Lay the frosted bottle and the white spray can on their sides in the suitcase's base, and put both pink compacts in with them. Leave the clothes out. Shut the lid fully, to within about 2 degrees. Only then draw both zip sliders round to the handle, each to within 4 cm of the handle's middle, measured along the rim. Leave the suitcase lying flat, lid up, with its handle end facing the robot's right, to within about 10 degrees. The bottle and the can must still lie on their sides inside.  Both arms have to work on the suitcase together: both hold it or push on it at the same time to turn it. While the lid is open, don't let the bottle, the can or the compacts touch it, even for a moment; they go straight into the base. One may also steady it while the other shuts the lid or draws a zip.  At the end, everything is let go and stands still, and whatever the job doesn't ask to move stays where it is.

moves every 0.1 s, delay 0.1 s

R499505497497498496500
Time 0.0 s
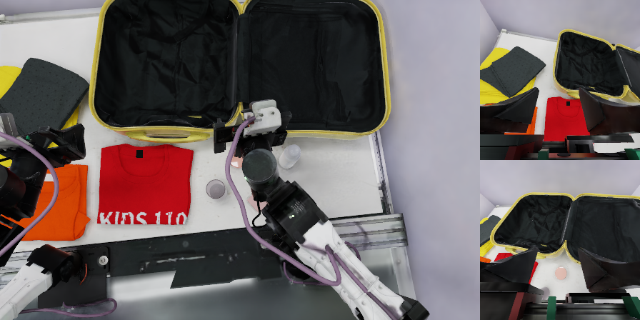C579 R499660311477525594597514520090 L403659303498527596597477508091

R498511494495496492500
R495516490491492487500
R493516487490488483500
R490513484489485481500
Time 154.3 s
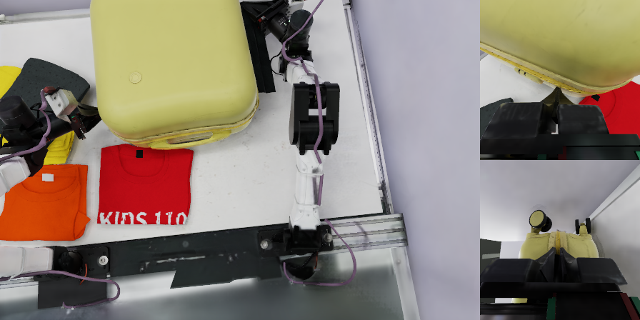C579 R501691403437502577500600497008 L412695325579526555558496419000

L501496505503500501500
L500496505
L500496505
L500496505
L500496505
L501496505
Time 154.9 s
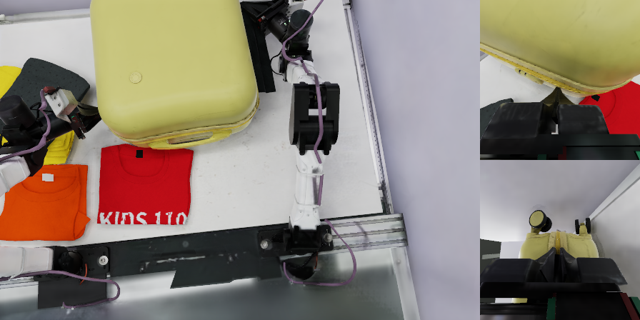C579 R501691403437502578500600497008 L412695325579526555558496418000

L501496505
L500496505
L500496505
L500496505
R504500497 L500496505
R508500494 L500496505
R518505489499499498500 L500496505
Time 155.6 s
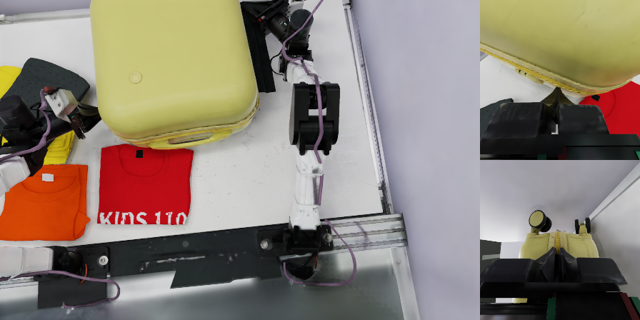C579 R501691403437503578500600496008 L412695325579526555558496418000

R527509485498499496500 L500496505
R534516483495496490500 L500496505
R539522483492495485500 L500497505
R541525485491495480508 L499499505
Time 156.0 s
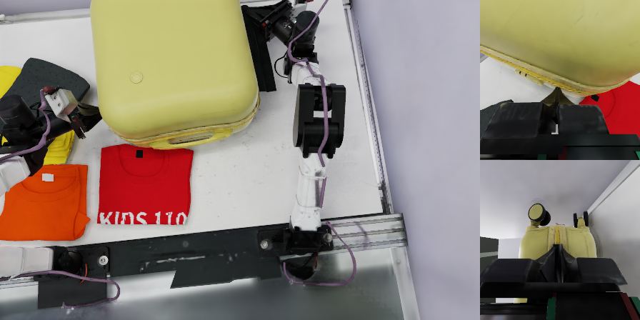C579 R503691398432507573505600495008 L413694325581525554556497417000

R542528485491496476508 L496502505500497501500
R543529486491497474540 L493504504499495501500
R546526487493497473540 L491506504498495501500
R547527485493497473540 L491507504498495502500
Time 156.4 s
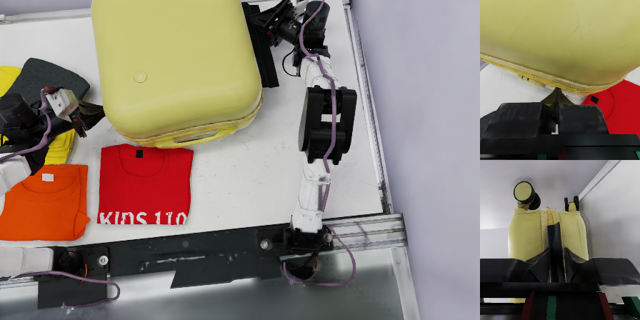C579 R505693391425524562524597493038 L415692326582523553554499416000

R547527481493497472538 L491507504498495502500
R546527478493497472530 L492507504498495501500
R546526475493496471517 L492507503497495501500
R547524474493495470500 L493508502497495501500
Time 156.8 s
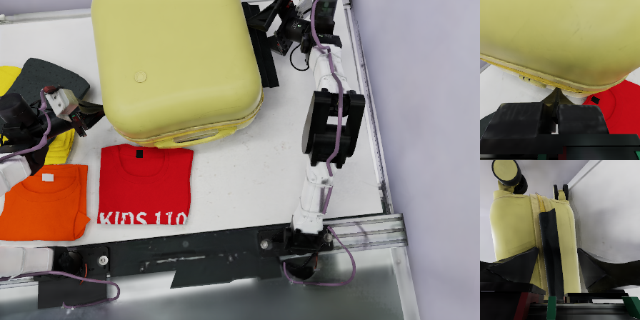C579 R509695384425540552545589496087 L415692326582522553554500416000

R547524473493495470500 L493509501496496501500
R548524471492494469500 L495508499496497501500
R548524469491494469500 L497508498496498500500
R548523469491493469500 L498507497496499500500
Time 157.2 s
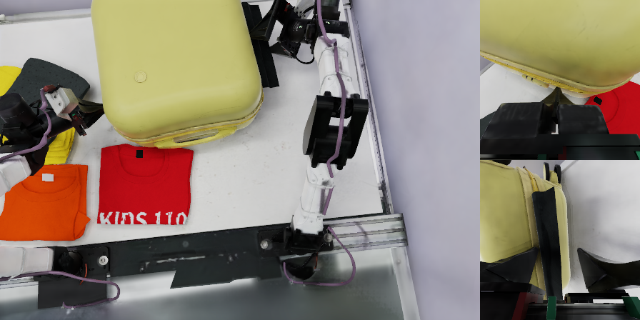C579 R513695377429556543563578503088 L414692327580523555557501418000

R548523468491492469500 L499506497497500500500
R545524466489491469500 L499505497
R544524465488490469500 L499504498
R542524465488489470500 L500503498
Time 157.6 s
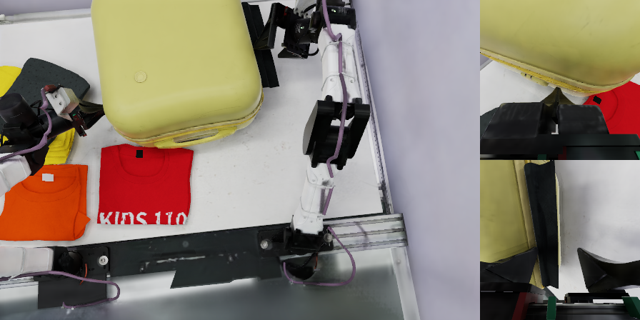C579 R518694369438571534577562512088 L414693327580524555557499418000

R537526464486488470500 L500502499
R530528464485488471500 L501502499
R527527466484488472500 L501502499
R521530471484490475500
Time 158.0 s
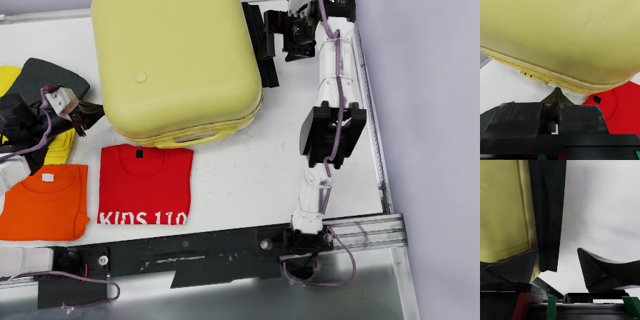C579 R519691362449582525586546524088 L413693327579525555557499418000

R518532475484493478500
R515537478483498482500 L501502499
R509540478482501486500 L501501499
R505540481483502490500 L500501499
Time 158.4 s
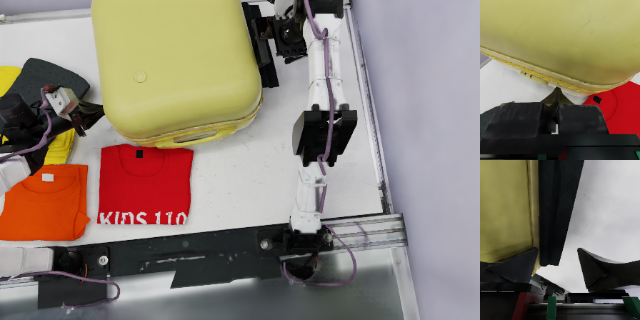C579 R518690358460589519589533532088 L413693327579525555557499418000

R503539483483502492500 L499501499500499500500
R505537486486500495500 L505500500
R508535490489499496500 L511499501501498500500
R516535496491498497500 L520498500
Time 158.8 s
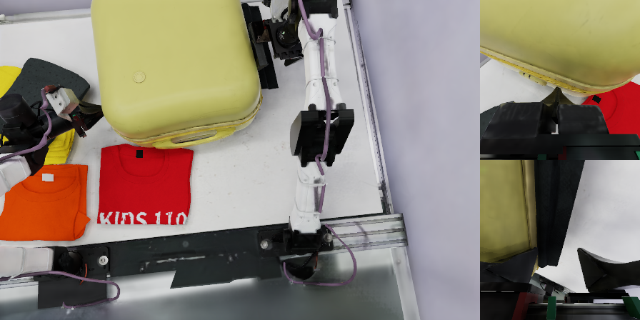C579 R518692357463591517590530532088 L413694326579525556558498418000

R522534500492497497500 L526498498501497500500
R522532501492498498500 L524497497
R526531503494500498500 L529493494
R529530501495501498500 L532489492502503497500
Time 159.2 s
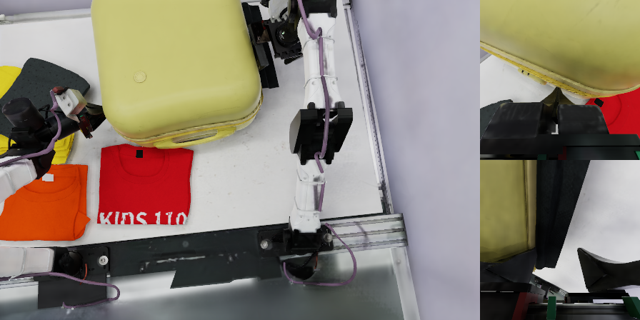C579 R518693359462591517588529538088 L415697327575528560563499422000

R531529501495502498500 L534487491502505497500
R530528502496502498500 L535486491502506496500
R530526501496502497500 L534485490502507496500
R531527501495503496500 L533484490503507496500
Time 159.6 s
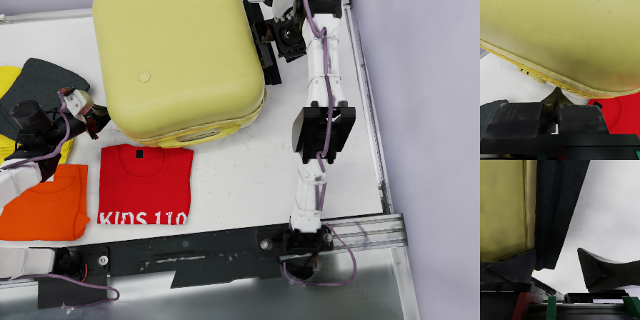C579 R520694360459589518586531541088 L417698327572530562566499425000

R532527502496503495500 L534483489504508495500
R534527503496503495500 L536483489504509495500
R534527503496503495500 L537483489504510495500
R533527502495504495500 L535482489504510495500
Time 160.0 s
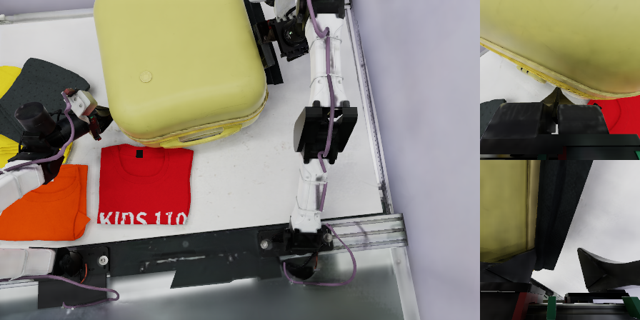C579 R521694361457588519584532544088 L419698326571530564567499426000

R530527501495505495500 L533482490504510495500
R528527500494505494500 L529481491504510495500
R526527500494505494500 L527481491504509495500
R527527500494505494500 L527481492504509495500
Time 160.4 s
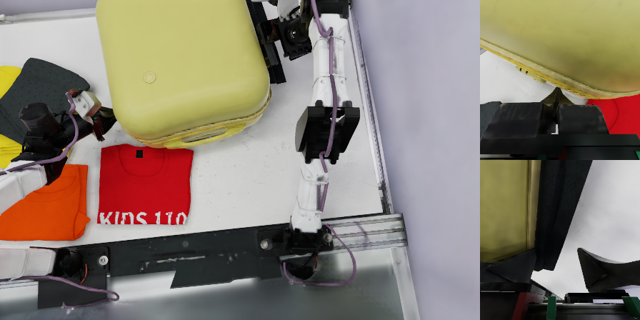C579 R522694361456588520584531545088 L420699326571531563567499426000

R527527500494505494500 L527481492504509495500
R525527499494505494500 L527481492504509495500
R523526499494504494500 L527481492504509495500
R517521499495503495500 L525481492505509495500
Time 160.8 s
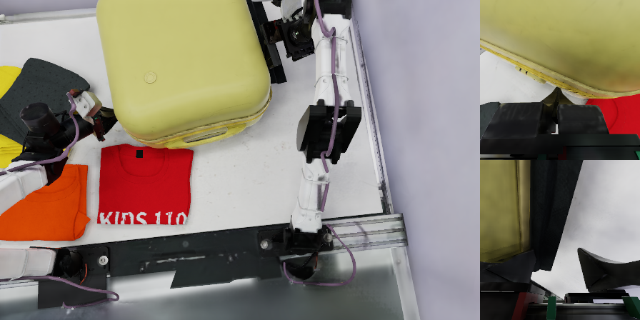C579 R526697361458589519585531542088 L421699326571531563566498425000

R508508500498501497500 L524481493505509495500
R500496500 L523481493505508495500
R497491501 L522481494505508495500
R496491500 L517481496505507496500
